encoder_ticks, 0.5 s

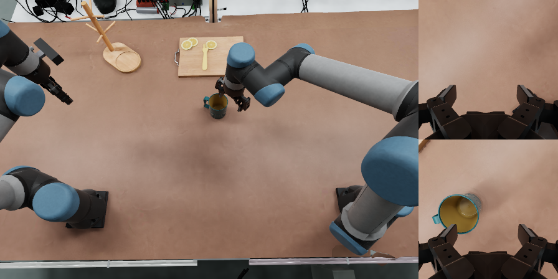R joints -141 -72 98 -121 -89 80, 381 -46 167, 4 5 -100, -66 -75 -7, 85. L joints -204 -117 115 -90 -91 18, 333 520 331, 3 -2 -100, -68 -73 0, 85. Camera -112 21 1023, 37 2 -93, -1 -100 -3
442,1232,3168,676,1031,2961,85,-278,714,3360,1023,1017,2256,85

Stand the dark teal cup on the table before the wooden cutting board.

440,1208,3181,686,1031,2959,85,-278,714,3360,1023,1017,2256,85
